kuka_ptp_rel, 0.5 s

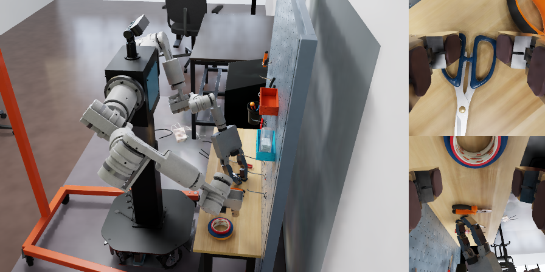R joints -130 -29 -88 94 -26 54 75, 444 -395 122, -2 52 -85, -99 8 8, 101. L joints -110 -107 157 -93 2 93 -31, 517 -58 18, 36 -28 -89, -65 -76 -1, 48. Camera 490 -1623 1359, -8 82 -56, 99 10 0

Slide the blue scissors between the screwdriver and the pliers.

R: GRIP(100.6)
L: PTP_REL {A1 -0.02, A2 -2.32, A3 0.05, A4 2.98, A5 2.29, A6 0.15, A7 -3.77}
L: GRIP(48.1)
